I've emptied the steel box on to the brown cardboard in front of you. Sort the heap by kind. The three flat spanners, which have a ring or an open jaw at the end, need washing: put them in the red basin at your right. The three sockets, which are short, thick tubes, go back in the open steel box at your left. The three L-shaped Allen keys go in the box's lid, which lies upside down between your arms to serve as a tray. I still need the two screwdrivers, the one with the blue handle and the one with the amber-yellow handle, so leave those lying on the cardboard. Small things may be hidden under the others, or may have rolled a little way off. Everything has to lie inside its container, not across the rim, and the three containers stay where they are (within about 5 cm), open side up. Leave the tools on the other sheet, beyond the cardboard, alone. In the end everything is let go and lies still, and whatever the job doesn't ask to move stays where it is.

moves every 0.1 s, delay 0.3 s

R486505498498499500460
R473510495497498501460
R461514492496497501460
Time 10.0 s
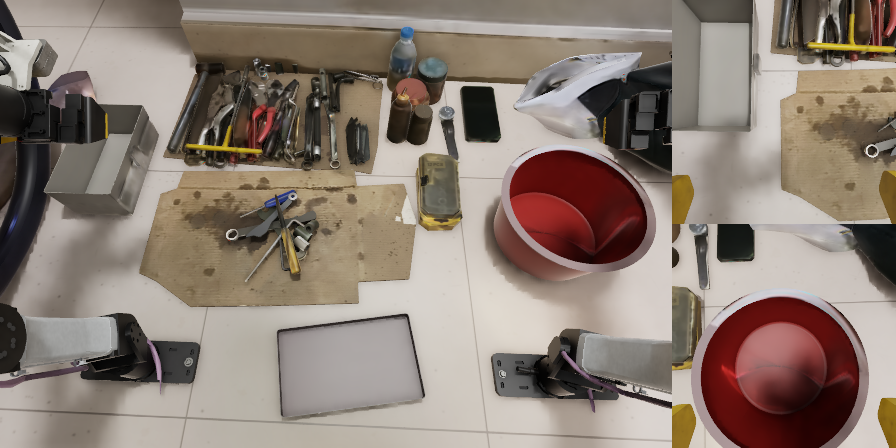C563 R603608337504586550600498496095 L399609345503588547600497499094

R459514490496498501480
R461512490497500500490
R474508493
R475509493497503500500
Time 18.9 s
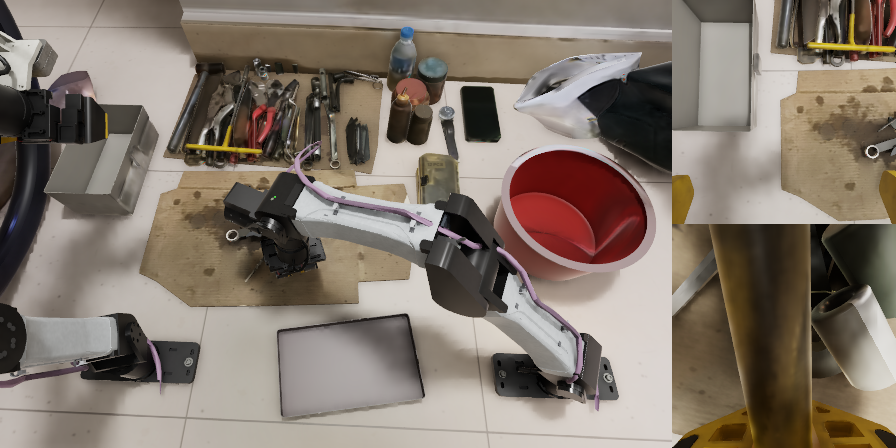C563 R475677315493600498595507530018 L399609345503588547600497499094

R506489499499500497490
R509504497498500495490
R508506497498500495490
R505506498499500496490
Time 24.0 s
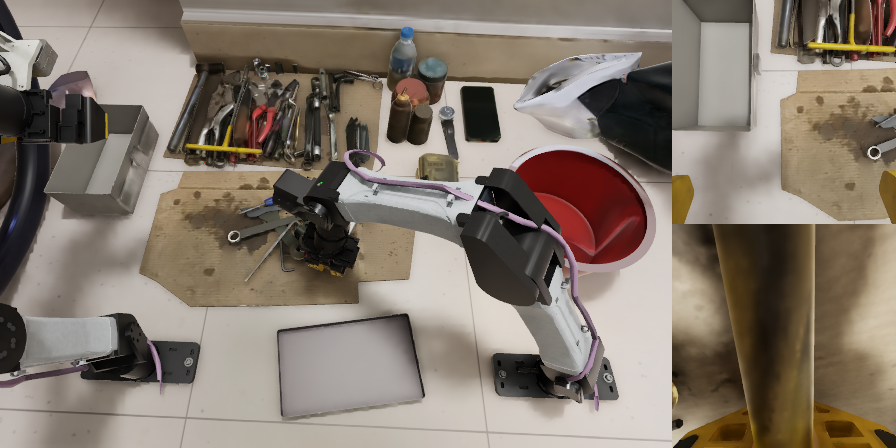C563 R491680316492599486595504469018 L399609345503588547600497499094

R500480500501493499500 L536517489500504500491
R500472500502490500500 L534515492501502500495
R504463499503486499500 L532516494501501501500
R510458498503484498500 L531517495501501501500
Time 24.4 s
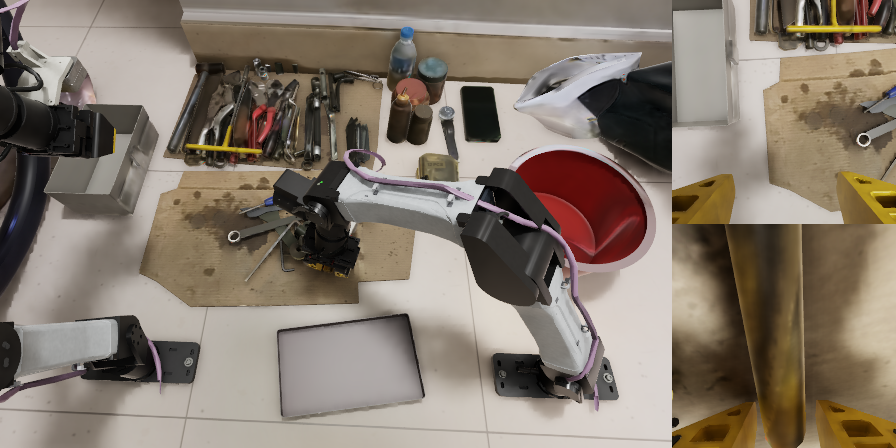C563 R491678316493599486596503471030 L409616341507590542599497490047

R513454498503482497500 L531516495501500500500
R512466497502485497500 L521510498
R518469495502484497500 L521510498503498500500
R525471493502483496500 L524512497502499500500
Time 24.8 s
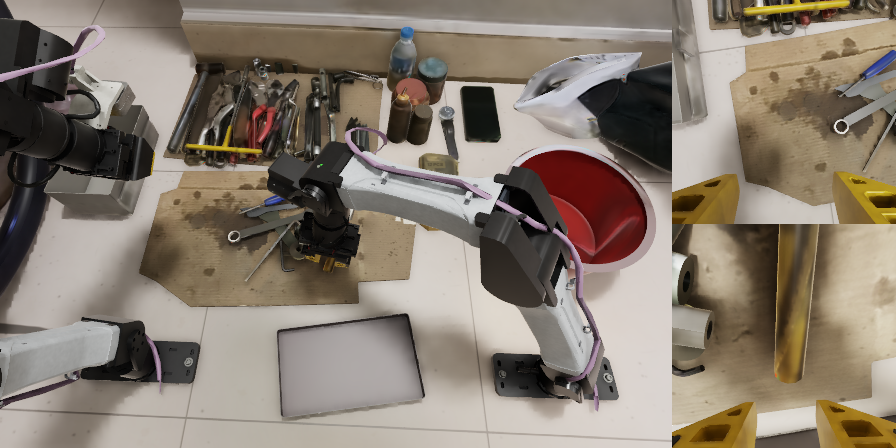C563 R492666316493599488598505482030 L421622337509591539598497483047

R528466492503481496500 L530516494501501501500
R522471495503485497500 L523511497
R526476494503484498500 L522512498502499500500
R532481493503483498500 L524514498502499500500
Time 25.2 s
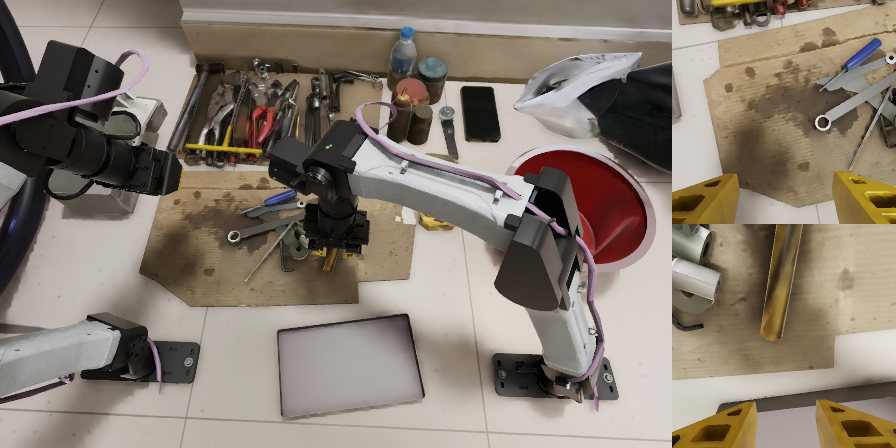C563 R497655315496599489600504497030 L431627334511592538598498478047

R539482491503481497500 L530518495501500500500
R532486494502485497500 L524513497
R533492496503485498500 L524514499501499500500
R537501494503484497500 L526516499501499501500
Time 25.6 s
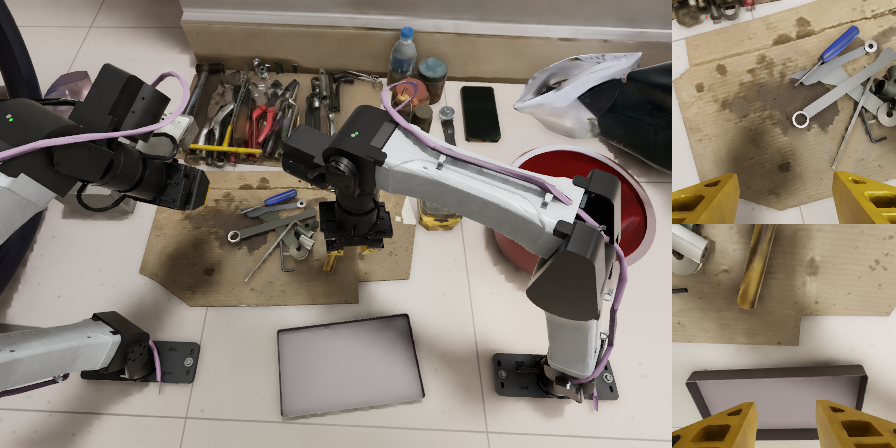C563 R506646311497600491599504512030 L440632331512592537596498473047

R543503492503482497500 L531520497500501501500
R530500497504484499500 L525517498
R527500499504484501500 L524517500501500500500
R530505498504483501500 L526517499501500500500
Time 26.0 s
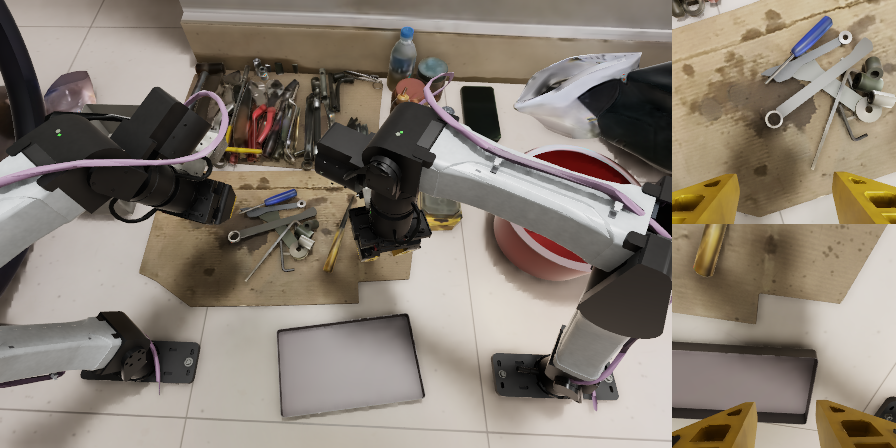C563 R519643307501600492597501525030 L449637328513593535595498469047

R538508495503481500500 L532521498500501501500
R529505498504484500500 L526518499
R527503499504484501500 L525520500501501501500
R530506498504483501500 L526522499501501501500
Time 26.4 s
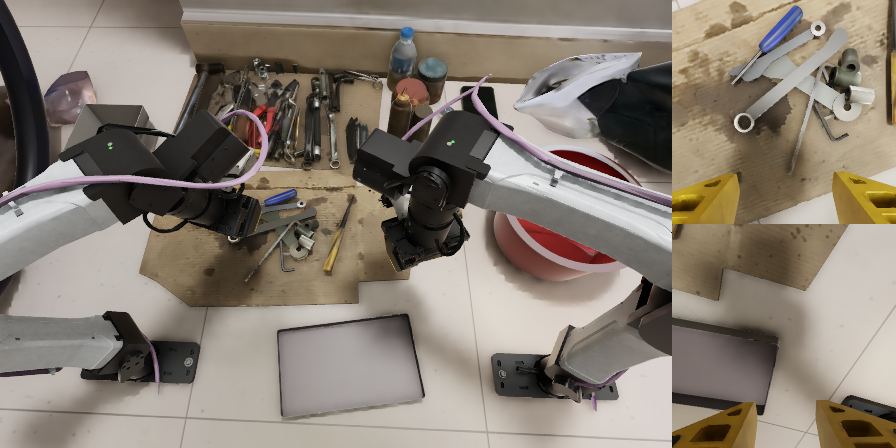C563 R531643305501600494592501539030 L458643326514593533594498465047

R538508495503482500500 L532527498501503501500
R525505498503485500500 L524521500
R517505500503488500500 L520521503501501500500
R512507501501490499500 L517519505501500500500
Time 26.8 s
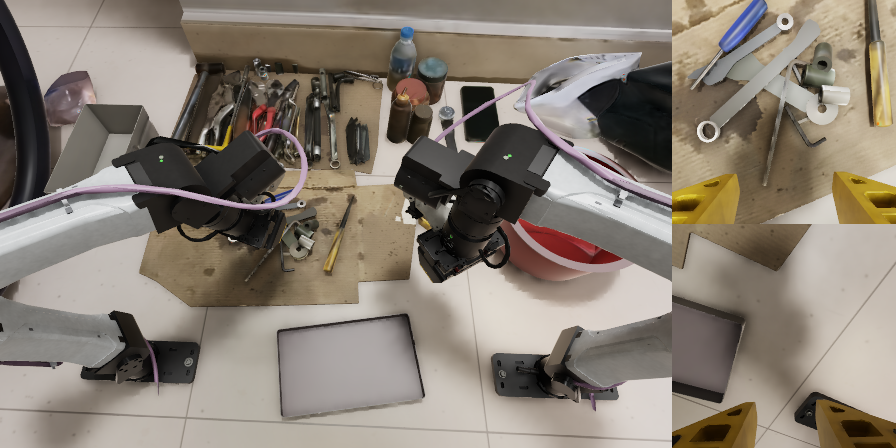C563 R542643302500600498586501551030 L467650324515594531592499461047

R513510500500493498500 L518522504501501500500
R511507501501494499500 L517522502500501501500
R508506501501495499500 L513517502501501501500
R504506502500496499500 L510514503
